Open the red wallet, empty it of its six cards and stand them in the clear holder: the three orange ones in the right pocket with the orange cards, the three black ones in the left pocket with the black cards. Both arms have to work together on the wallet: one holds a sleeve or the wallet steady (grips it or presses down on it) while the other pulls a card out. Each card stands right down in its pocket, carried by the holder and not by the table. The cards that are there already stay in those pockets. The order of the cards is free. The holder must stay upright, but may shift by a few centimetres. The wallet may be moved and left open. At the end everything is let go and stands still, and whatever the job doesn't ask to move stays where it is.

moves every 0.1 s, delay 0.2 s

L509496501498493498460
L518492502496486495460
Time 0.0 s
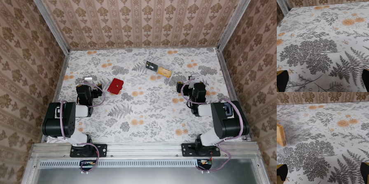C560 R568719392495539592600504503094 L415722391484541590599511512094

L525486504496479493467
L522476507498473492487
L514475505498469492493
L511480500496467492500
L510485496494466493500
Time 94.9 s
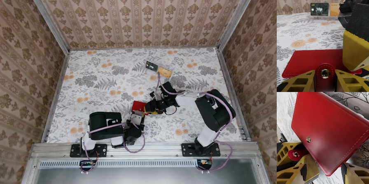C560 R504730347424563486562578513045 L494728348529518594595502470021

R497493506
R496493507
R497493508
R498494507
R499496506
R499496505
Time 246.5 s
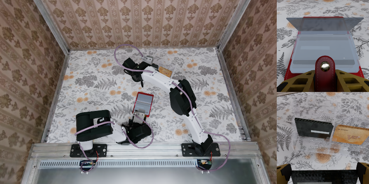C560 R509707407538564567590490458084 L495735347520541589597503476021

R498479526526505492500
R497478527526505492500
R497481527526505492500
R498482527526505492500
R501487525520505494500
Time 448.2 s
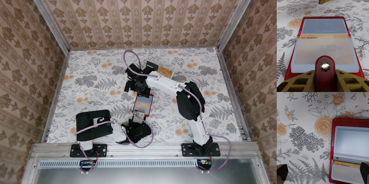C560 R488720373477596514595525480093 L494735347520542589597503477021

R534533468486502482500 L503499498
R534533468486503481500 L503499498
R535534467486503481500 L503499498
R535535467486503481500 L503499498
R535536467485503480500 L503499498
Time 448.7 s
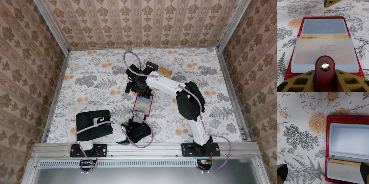C560 R489721372480597512595522480093 L494735347520542589597503477021

R535535467485503480500 L503499498
R535535467486503480500 L503499498
R535536467486503480500 L503499498
R536537466485503479500 L503499498
R536537466485503479500 L503499498
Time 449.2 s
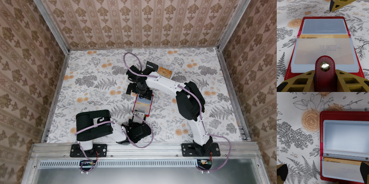C560 R491723370483598509596519479093 L494735347520542589597503477021

R536538466485503478500 L503499498
R537539465485503478500 L503499498
R536538466486503478500 L503499498
R535535467486503479500 L503499498
R534533469487502480500 L503499498
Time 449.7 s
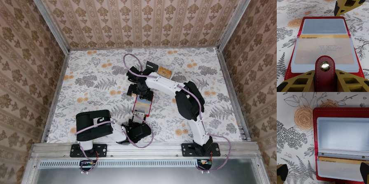C560 R493725369485599506596516478093 L494735347520542589597503477021

R533533470487502480500 L503499498
R533533470487502481500 L503499498
R533532470488502481500 L503499498
R533532470488502481500 L503499498
R532531471488502481500 L503499498
R531530472488502481500 L503499498
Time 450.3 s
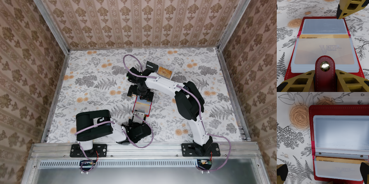C560 R493725368487599505596514477093 L494735347520542589597503477021

R531530472488502481500 L503499498
R531530472488502481500 L503499498
R531530472488502481500 L503499498
R531529472488502482500 L503499498
R529526473489502483500 L503499498
R525516478491502487500 L503499498
R520508483494502490500 L503499498
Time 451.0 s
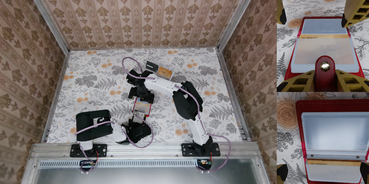C560 R496730365493600502597507476093 L494735347520542589597503477021

R519507484494501491500 L503499498
R519507484494501491500 L503499498
R518506485494501491500 L503499498
R518506485494501491500 L503499498
R518506485494501491500 L503499498
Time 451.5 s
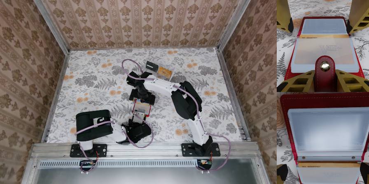C560 R497732364496600500597504476093 L494735347520542589597503477021

R518506485494501491500 L503499498
R518506485494501491500 L503499498
R516506485494501492500 L503499498
R513505488495500494500 L503499498
R509503492496500496500 L503499498
R506502494497500497500 L503499498
R505502495498500498500 L503499498
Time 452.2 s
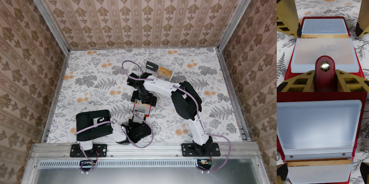C560 R500732362501600497597499475093 L494735347520542589597503477021

R505502496 L503499498
R504502496 L503499498
R503501497 L503499498
R503501497 L503499498
R503501497 L503499498
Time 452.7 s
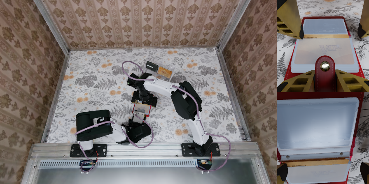C560 R501733361502600496597497475093 L494735347520542589597503477021

R503501497 L503499498
R503501497 L503499498
R503501497 L503499498
R503501498 L503499498
R502500498 L503499498
R502500498 L503499498
R502500499 L503499498
R499497503505499499500 L503499498
R493491510516498501500 L503499498
R489486513521498502500 L503499498
R488484514519499504500 L503499498
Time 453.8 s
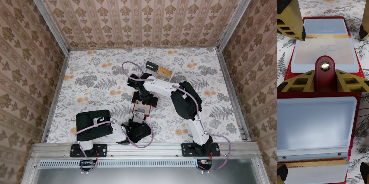C560 R501734361504600497597496475093 L494735347520542589597503477021

R489480516514500506500 L503499498
R491481516510501506500 L503499498
R493481514508501506500 L503499498
R493481512507501506500 L503499498
R493481512507501507500 L503499498
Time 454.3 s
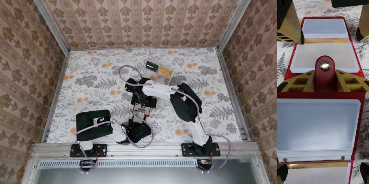C560 R500735361507599508597495478093 L494735347520542589597502477021

R492481512507501507500 L503499498
R492481511506501507500 L503499498
R493481511506501507500 L503499498
R493481511506501506500 L503499498
R493481511506501506500 L503499498
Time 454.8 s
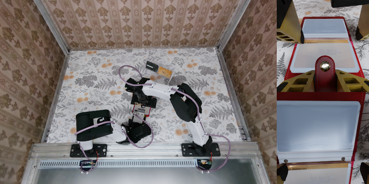C560 R500735361507599509597495478093 L494735347520542589597502477021

R493481510506501506500 L503499498
R493481511506501507500 L503499498
R493481511506501507500 L503499498
R500500500500500500500 L503499498
L503499498
L503499498
L503499498
R500493501 L503499498
R500487501 L503499498
R500481501 L503499498
R498475502 L503499498
R492475502499500505500 L503499498
R488477502498501508500 L503499498
R488481501498501509500 L503499498
R487483499496501510500 L503499498
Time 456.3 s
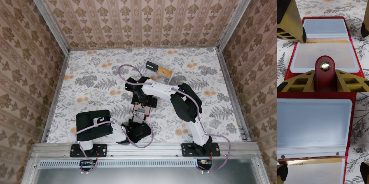C560 R501733360509599506597493478093 L494735347520542589597502477021

R486482499495501512500 L503499498
R485482500495501512500 L503499498
R486483501497501510500 L503499498
R489483504499501509500 L503499498
R491485505500501507500 L503499498
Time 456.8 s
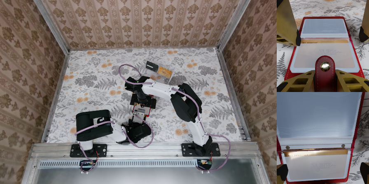C560 R499732358504600501597496478093 L494735347520542589597502477021

R492486505500501507500 L503499498
R492487506501501507500 L503499498
R492488506501501507500 L503499498
R493488506501501507500 L503499498
R493488506501501507500 L503499498
R493488506501501507500 L503499498
R493488506501501506500 L503499498
R493488506501501506500 L503499498
R493488506501501506500 L503499498
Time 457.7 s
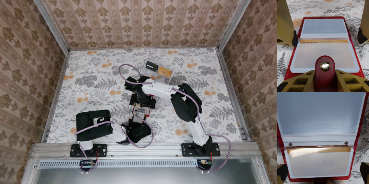C560 R498732357503600499597497478093 L494735347520542589597502477021

R493488506501500506500 L503499498
R493488506502500506500 L503499498
R493488506502500506500 L503499498
R493488506502500506500 L503499498
R493488506502500505500 L503499498
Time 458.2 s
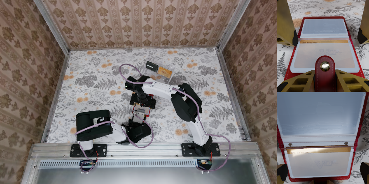C560 R498732358502600499597498477093 L494735347520542589597502477021

R493488506502500505500 L503499498
R493488506502500506500 L503499498
R493488506502500506500 L503499498
R493489506502500505500 L503499498
R493489506502500505500 L503499498
R493490506502500505500 L503499498
R493490506502500505500 L503499498
R493490506502500506500 L503499498
R493491506502500506500 L503499498
R493491506502500505500 L503499498
R493492506502500505500 L503499498
R493492506502500505500 L503499498
R493492506502500505500 L503499498
R493492505502500505500 L503499498
R493492505502500505500 L503499498
R494492505501500505500 L503499498
R494492505501500505500 L503499498
R495492505501500504500 L503499498
R495492505502500504500 L503499498
R495492504502500504500 L503499498
R494492504502500504500 L503499498
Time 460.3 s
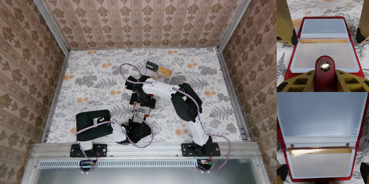C560 R498732358501600499597499477093 L494735347520542589597502477021

R494492504502500504500 L503499498
R494492504501500504500 L503499498
R494492504501500504500 L503499498
R494492504501500504500 L503499498
R495494504501500504500 L503499498
R495497504501500504500 L503499498
R495498503501500503500 L503499498
R496498503502499503500 L503499498
R497498502 L503499498
R497498502 L503499498
R498498501 L503499498
R498498500 L503499498
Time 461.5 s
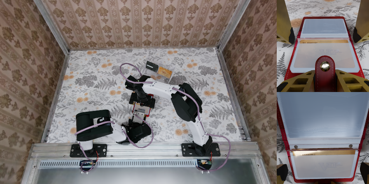C560 R497732359499600500597501477093 L494735347520542589597502477021

R498498500 L503499498
R499498500 L503499498
R499498500 L503499498
R499498500 L503499498
R499498500 L503499498
R499498500 L503499498
R499498500 L503499498
R499497500 L503499498
R499497500 L503499498
R499497500 L503499498
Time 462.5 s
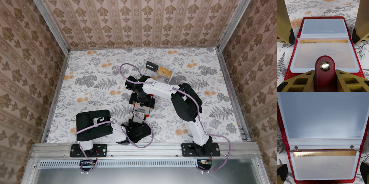C560 R497733359499600500597501477093 L494735347520542589597502477021

R499497501 L503499498
R500498501 L503499498
L503499498
L503499498
R500502500 L503499498
R500506500 L503499498
R501509500 L503499498
R500509500 L503499498
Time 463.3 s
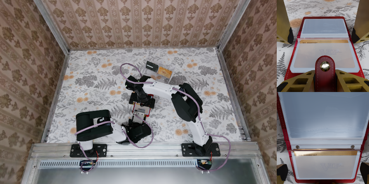C560 R497733359498600500597502477093 L494735347520542589597502477021

R500508501 L503499498
R499506502 L503499498
R499506501 L503499498
R500507501 L503499498
R501508500 L503499498
